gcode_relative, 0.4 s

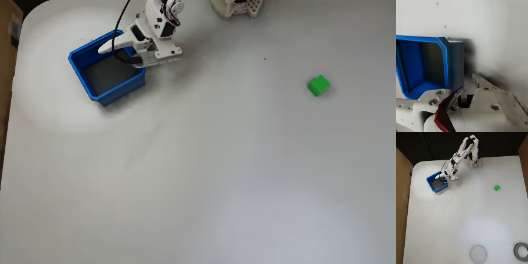R 113 -210 20, 23 -43 -87, -40 78 -49, 104. Camera 474 -108 610, -33 0 -94, 8 100 -3

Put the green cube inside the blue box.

G91 G1 X3.8 Y7.1 Z9.6 A3.0 B1.0 C-0.8 S97.6
